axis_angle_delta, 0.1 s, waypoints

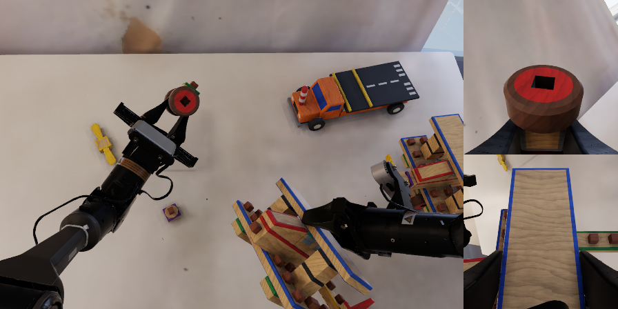R 208 -96 243, 28 72 -64, -17 -62 -77, 63. L 428 141 265, 87 -49 9, -37 -75 -55, 31. Camera 10 47 845, 48 0 -88, -1 -100 0

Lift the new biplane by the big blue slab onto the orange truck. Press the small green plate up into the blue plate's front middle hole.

right position: 4.0 -1.0 6.0; rotation: 0.85 -0.43 -0.30 21.6; gripper: 2.3
left position: -7.0 -2.9 5.0; rotation: 0.54 -0.69 -0.48 19.5; gripper: 0.0
